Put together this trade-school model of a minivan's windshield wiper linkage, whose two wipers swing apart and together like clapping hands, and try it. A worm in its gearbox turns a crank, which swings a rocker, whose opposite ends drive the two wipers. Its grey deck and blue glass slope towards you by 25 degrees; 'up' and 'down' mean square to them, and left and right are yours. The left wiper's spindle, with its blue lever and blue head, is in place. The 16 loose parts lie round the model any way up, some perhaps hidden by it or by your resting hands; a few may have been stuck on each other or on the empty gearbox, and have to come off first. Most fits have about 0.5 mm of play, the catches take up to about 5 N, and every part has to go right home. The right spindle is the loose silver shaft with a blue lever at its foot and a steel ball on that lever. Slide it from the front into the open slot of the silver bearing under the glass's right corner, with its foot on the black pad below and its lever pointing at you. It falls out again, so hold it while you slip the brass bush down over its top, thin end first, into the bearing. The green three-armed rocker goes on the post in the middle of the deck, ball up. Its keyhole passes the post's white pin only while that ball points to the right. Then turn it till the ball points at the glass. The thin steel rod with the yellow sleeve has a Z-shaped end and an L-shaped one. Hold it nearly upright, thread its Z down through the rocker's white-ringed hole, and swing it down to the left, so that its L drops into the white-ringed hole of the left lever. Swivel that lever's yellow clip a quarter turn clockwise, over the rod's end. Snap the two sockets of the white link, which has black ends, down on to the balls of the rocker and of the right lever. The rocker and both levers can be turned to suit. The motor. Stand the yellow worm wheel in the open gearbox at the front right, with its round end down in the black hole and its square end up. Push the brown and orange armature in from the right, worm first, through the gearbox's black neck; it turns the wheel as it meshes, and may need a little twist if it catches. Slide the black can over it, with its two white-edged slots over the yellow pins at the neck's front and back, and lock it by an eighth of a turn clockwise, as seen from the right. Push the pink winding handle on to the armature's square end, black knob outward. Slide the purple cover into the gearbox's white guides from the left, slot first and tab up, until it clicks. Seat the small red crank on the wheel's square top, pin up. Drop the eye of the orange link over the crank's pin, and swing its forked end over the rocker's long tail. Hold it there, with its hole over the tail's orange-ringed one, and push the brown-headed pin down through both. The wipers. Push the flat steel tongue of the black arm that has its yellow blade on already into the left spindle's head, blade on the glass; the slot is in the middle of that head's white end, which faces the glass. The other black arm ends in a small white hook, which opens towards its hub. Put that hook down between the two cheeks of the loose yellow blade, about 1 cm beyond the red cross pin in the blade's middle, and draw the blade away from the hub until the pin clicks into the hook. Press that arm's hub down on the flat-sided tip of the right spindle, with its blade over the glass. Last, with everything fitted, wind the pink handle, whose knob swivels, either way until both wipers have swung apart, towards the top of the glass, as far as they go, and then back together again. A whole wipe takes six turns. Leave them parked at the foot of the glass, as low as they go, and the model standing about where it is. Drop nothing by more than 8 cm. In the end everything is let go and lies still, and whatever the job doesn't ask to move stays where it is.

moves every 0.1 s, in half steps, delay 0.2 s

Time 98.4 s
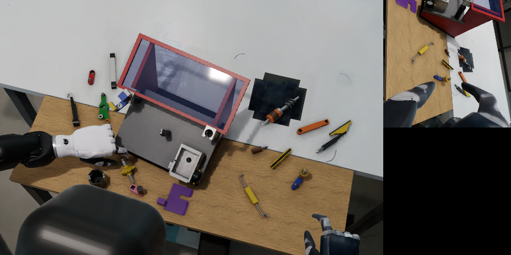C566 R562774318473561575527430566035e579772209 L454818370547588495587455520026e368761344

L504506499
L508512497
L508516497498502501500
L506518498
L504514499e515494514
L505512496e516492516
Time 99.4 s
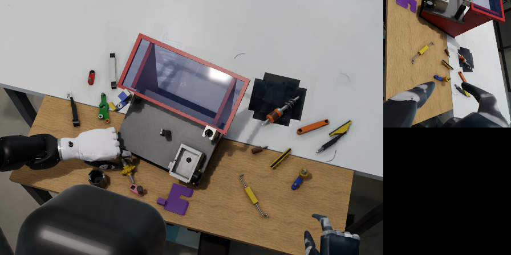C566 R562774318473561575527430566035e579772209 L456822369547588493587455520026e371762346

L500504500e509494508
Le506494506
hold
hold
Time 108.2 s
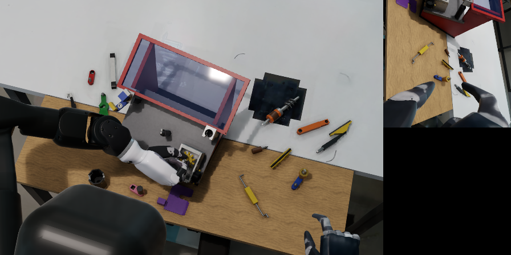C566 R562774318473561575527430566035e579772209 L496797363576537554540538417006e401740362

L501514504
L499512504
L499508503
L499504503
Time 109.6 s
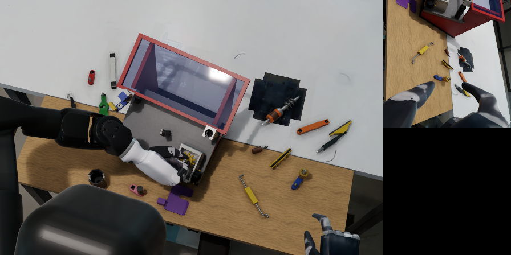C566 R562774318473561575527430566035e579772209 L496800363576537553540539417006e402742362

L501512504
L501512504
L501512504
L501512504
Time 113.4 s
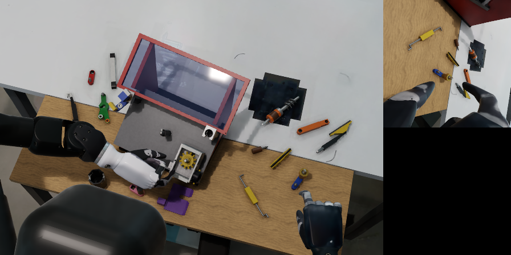C566 R559786334488576564502436577037e583780230 L483799361572541556553520418034e387744358

R483518569495490479500 L468488498477484487500e448532471
R489510561495492480500 L470492500479486488500
R493498566499494477500e481530574 L468496500479484488500
R490510571495492474500e475532580 L468488500476482485500
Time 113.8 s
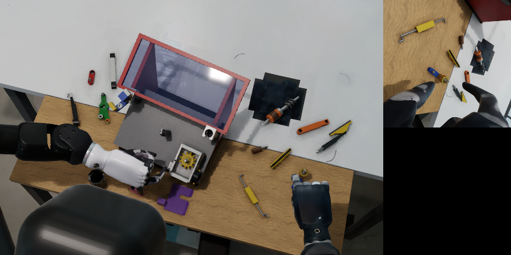C566 R558792345496581558488442580037e582785243 L478797361570543557562504422034e379748354

R479518562495490485500 L470490500479486488500
R480514564496490482500 L468492500480486490500e460524469
R490512571495492474500 L468488500478484486500e456530464
R489510561495492480500 L470494500479486488500
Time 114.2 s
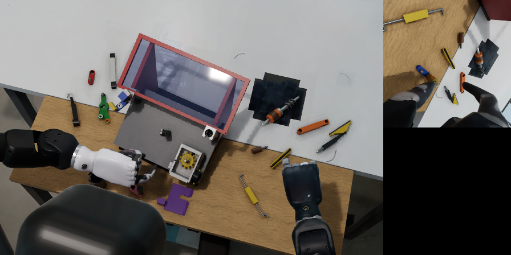C566 R557797356507584554475449582037e579789256 L472795361567546558569489429034e372751350

R488504563497492480500 L468496500477486489500
R490514569495492474500 L466488501476482485500
R487510561495492479500 L471488501482486489500e468520467
R486504564495492480500 L468492500482486489500e466522463
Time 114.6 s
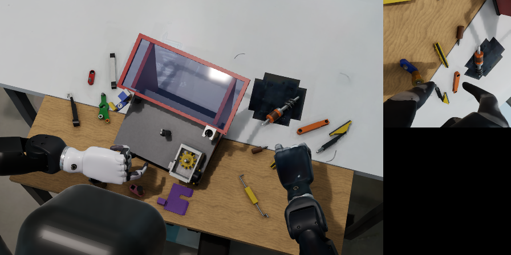C566 R556802366518585550463459583037e578787267 L467793361565550557574473439034e365754344

R488512572494492475500 L466490499476482485500
R487510561495492479500 L468496498479486488500
R484506565495492480500 L468492500482486489500
R484514571494490477500e464486574 L467486503478482486500e470514462
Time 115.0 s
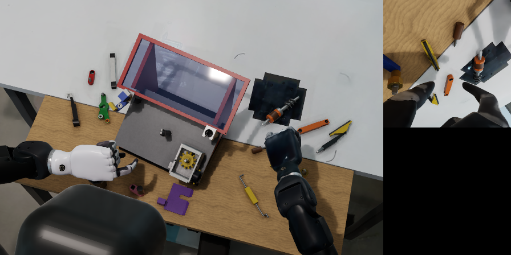C566 R554808377530584545453472584037e575785280 L461792361563553557577459452034e359757338

R481510563495492480500 L471488501481486487500e473518463
R476508565495492480500 L468496498477486489500
R478516571493488473500 L462494500474482486500
R480508558495492480500 L470492500482486489500
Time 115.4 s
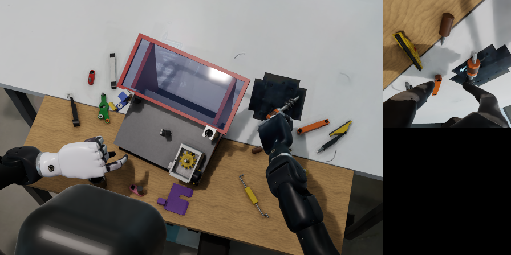C566 R553813389542581542445486582037e568782292 L455789361562556555578446468034e354758331

R481502557497494486500 L466492501480484490500e476508462
R486514558497492484500e463468559 L463486502474480486500e472508455
R497522547496494489500e467472547 L453490499469478483500
R505510540 L451494498469478483500
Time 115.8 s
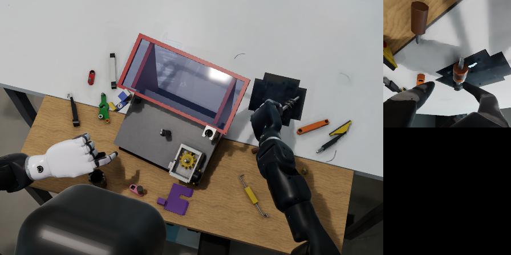C566 R552818397550577540440497580037e563779301 L450787361561558554575437482034e350758326

R506500525 L452488502471478484500
R499500511 L454488501471478484500
R495496504 L454486501471478484500e476492453
R497496503 L454488501471478484500e475492451
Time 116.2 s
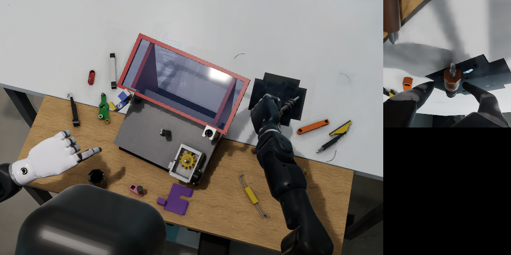C566 R553822403552576540439500579037e558777307 L440784362561563549567426511034e345756318

R499496503 L451492498469478483500
L453494497468478486500
Re506488504 L454488501470478485500
Re508488504 L454486501471478484500
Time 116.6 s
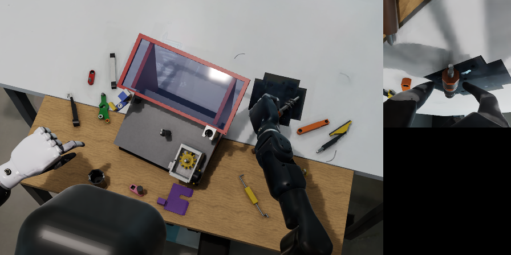C566 R553822403552576540439500579037e558776307 L433781362561565545556424534034e341753312

R506492504 L452486502472478486500e485462469
R505494502 L454488501472478486500e488458470
L472496497482486491500
R499504498 L475498496484490495500
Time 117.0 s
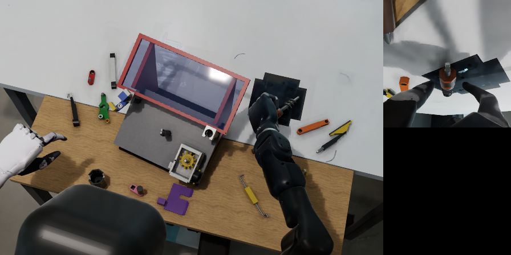C566 R552821404551576541439500579037e558775308 L424778363562567541540428556034e339745307

L473492501482486489500
L473490501482488491500
L485494499490494495500
L485494501493494498500
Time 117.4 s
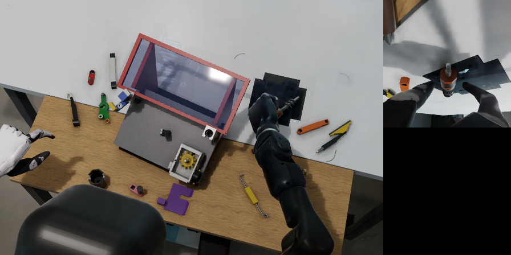C566 R552821404552576540439500579037e559775308 L419777363563568538530434569034e338739305

L485494501490492495500
L485494501490492495500e499482492
L485494501492494494500e499482492
L485496499489492493500
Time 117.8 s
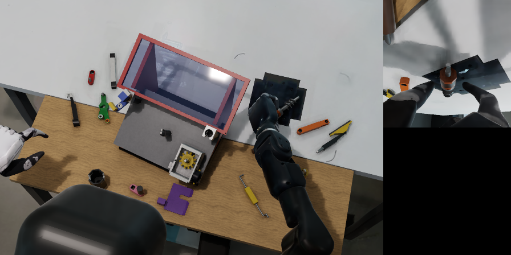C566 R552822404552576540439500579037e559775308 L416776363563568536524438574034e338734305

L483498499490492495500
L491496499495496498500
Re505492502
Re505492502
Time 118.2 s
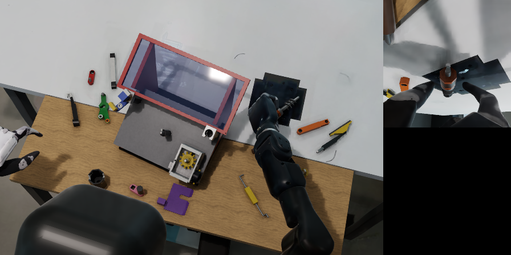C566 R552822404552576540439500579037e559775308 L413775363565568535519441579034e338730304

R503494503
R503496501
hold
R499504498
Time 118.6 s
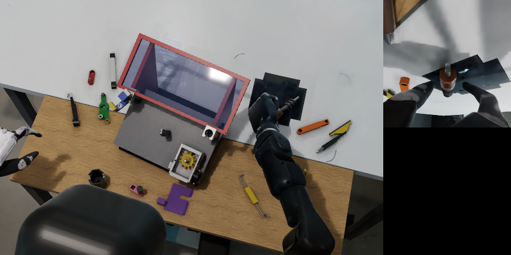C566 R552821404551576540439500579037e559774308 L413775363564568535519442579034e338729304

hold
hold
hold
R503506503
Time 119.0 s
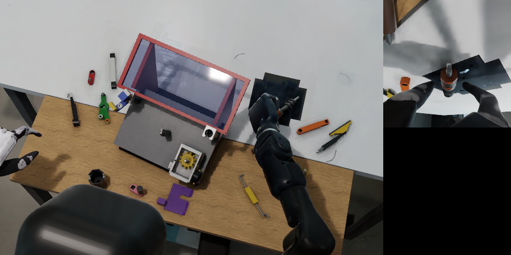C566 R552822403552575540439500579037e559774308 L413775363564568535518442579034e338729304

R506512506
R509514508
R503514508
R498510505
R498510505
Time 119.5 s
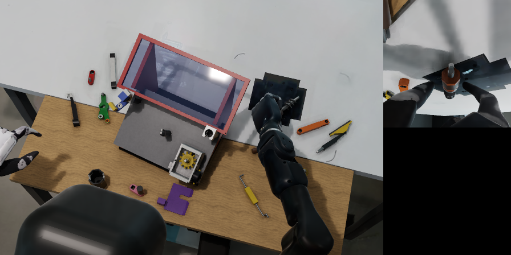C566 R555823405552576540439499579037e558774309 L413775363564568535518442579034e338729304

R500510506
R501510504
R499506504
R499504503500498500485
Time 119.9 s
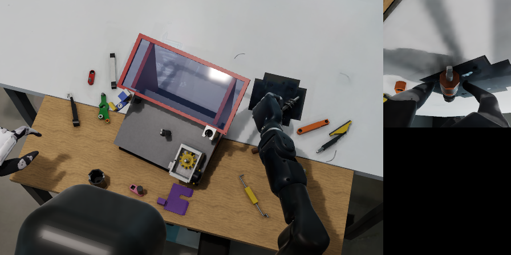C566 R555825406552576540440499580037e556774310 L413775363564568535518442579034e338729304

R496502501500498500485
R497504499499498498492
R497504499
R497504499
